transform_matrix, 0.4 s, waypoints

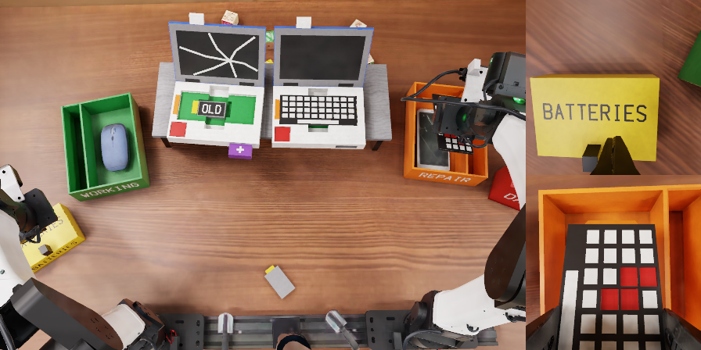R 392 -340 105, 43 -4 -90, -17 -98 -4, 64. L 201 460 106, 19 21 -96, 54 -84 -8, 0. Camera 24 27 902, 31 1 -95, -2 -100 -2
right matrix: 0.888 -0.170 0.426 0.392 -0.172 -0.985 -0.036 -0.340 0.426 -0.041 -0.904 0.105; gripper: 0.064
left matrix: 0.818 0.543 0.190 0.201 0.506 -0.837 0.210 0.460 0.272 -0.076 -0.959 0.106; gripper: 0.000

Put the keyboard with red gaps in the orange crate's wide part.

right matrix: 0.887 -0.156 0.436 0.394 -0.161 -0.987 -0.026 -0.337 0.434 -0.047 -0.900 0.105; gripper: 0.023
